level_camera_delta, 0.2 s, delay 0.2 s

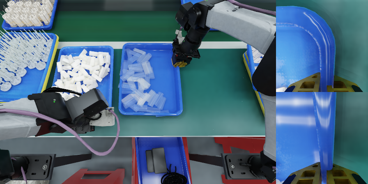R 167 535 335, -21 96 -18, 98 21 -2, 4. L -176 541 110, 0 98 20, 3 20 -98, 4. Camera 565, 0 93 36, 100 0 0

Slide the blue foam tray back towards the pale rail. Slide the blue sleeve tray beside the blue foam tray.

R461497505500499504496 L489492518504506498496
